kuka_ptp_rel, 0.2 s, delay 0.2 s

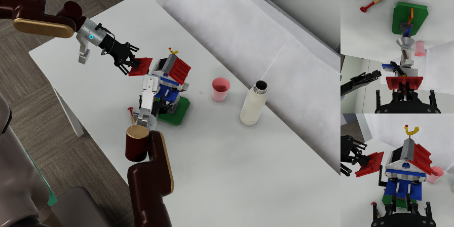R joints 68 47 -75 -116 88 29 -28, 491 -5 224, 66 58 -48, 66 -75 0, 22. L joints -118 61 120 -104 85 -27 14, 502 126 255, 46 -65 -60, 79 61 -6, 5. Camera 154 -519 1218, 30 39 -87, 80 -60 0

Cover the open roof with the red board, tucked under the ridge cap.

R: GRIP(23.1)
L: PTP_REL {A1 0.38, A2 -1.57, A3 -0.18, A4 2.01, A5 0.73, A6 0.94, A7 1.76}
L: GRIP(0.0)
